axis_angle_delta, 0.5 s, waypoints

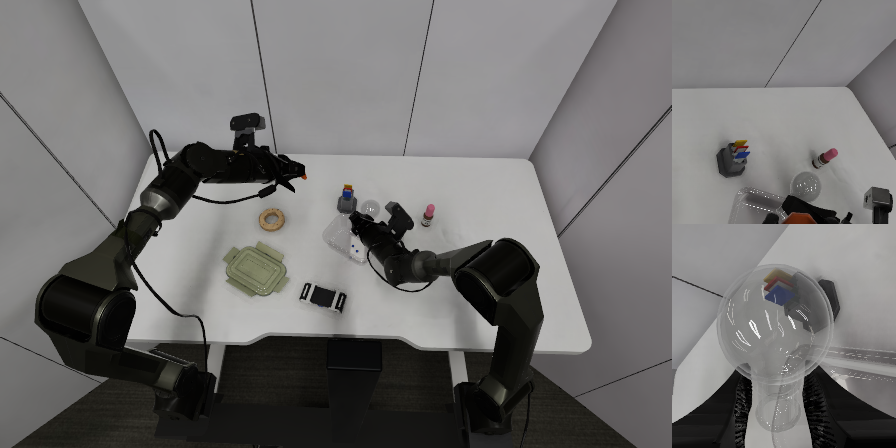R 388 -44 112, 81 40 -43, -10 -62 -78, 26. L 370 95 315, 52 -64 -57, -43 -77 47, 20. Camera -162 -14 910, 56 3 -83, 5 -100 0

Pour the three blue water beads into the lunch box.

right position: -0.2 0.2 -1.8; rotation: -0.83 -0.36 0.42 22.9; gripper: 1.3
left position: 0.0 -0.1 0.1; rotation: 0.19 -0.38 0.91 0.5; gripper: 0.8
